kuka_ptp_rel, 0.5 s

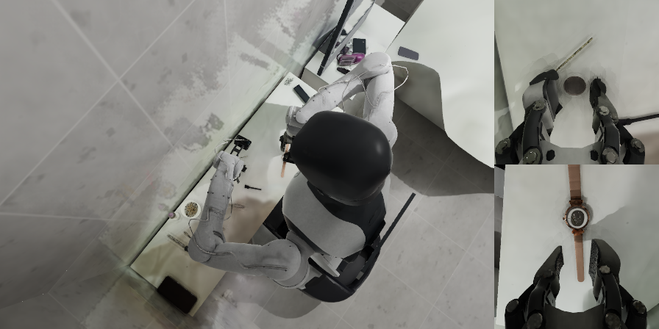R joints -8 -25 -15 -128 -42 -43 53, 230 -168 34, -11 23 -97, 91 42 0, 34. L joints 26 -62 -9 -95 33 -15 -68, 365 29 12, 4 -26 -97, -98 -18 0, 38. Camera 144 247 1383, 13 -17 -98, -78 -62 0

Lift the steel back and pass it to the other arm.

R: PTP_REL {A1 1.37, A2 0.41, A3 1.01, A4 0.83, A5 4.27, A6 -1.04, A7 -0.49}
R: GRIP(45.3)
L: PTP_REL {A1 0.24, A2 0.18, A3 0.01, A4 -0.11, A5 0.52, A6 0.12, A7 0.67}
L: GRIP(22.6)
